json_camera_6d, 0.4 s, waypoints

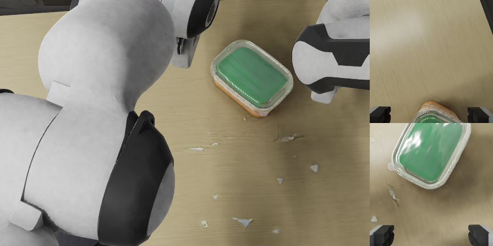R 266 -107 949, 0 40 91, 27 -88 39, 77. L 18 -172 977, 1 41 91, 27 -88 40, 75. Camera 962, 0 -41 -91
{"right": {"position": [0.266, -0.107, 0.949], "rotation": [-0.964, -0.245, 0.105, 0.266, -0.881, 0.391], "gripper": 0.077}, "left": {"position": [0.018, -0.172, 0.977], "rotation": [-0.963, -0.243, 0.119, 0.270, -0.877, 0.397], "gripper": 0.075}}

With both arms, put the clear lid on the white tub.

{"right": {"position": [0.268, -0.104, 0.948], "rotation": [-0.964, -0.241, 0.109, 0.265, -0.880, 0.395], "gripper": 0.078}, "left": {"position": [0.013, -0.174, 0.977], "rotation": [-0.964, -0.243, 0.112, 0.268, -0.880, 0.393], "gripper": 0.077}}
